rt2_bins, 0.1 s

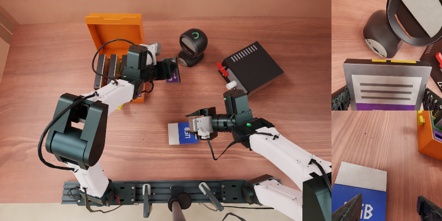R 233 -47 101, 16 82 -55, 92 8 38, 53. L 461 25 100, 54 -64 -55, -28 -75 60, 70. Camera 58 28 787, 31 1 -95, -1 -100 -2

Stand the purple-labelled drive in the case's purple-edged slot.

0 135 128 132 126 100 130 108 117 131 126 140 154 134 177
